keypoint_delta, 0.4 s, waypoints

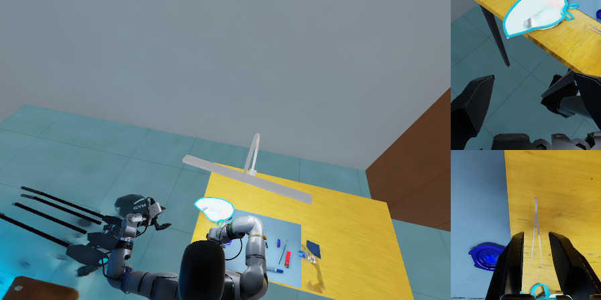R -27 1065 252, 2 100 0, -98 2 22, 26. L -262 946 350, 67 64 37, 50 -2 -87, 82. Camera 1079, 1 78 62, 100 -2 0

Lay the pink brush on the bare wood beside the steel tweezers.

R499457501505500498496500500 L500500500
